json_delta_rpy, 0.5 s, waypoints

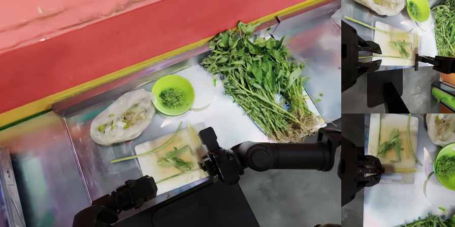R 277 -73 23, 18 0 -98, 0 -100 0, 22. L 276 157 50, 1 -49 -87, -100 -1 0, 22. Camera 266 94 970, 25 -12 -96, -40 -92 1

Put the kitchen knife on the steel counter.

{"right": {"position": {"x": -0.8, "y": -0.5, "z": 42.4}, "rotation": {"roll": 0.0, "pitch": -0.1, "yaw": 0.0}, "grip": 0.00}, "left": {"position": {"x": -0.1, "y": 0.0, "z": -0.1}}}
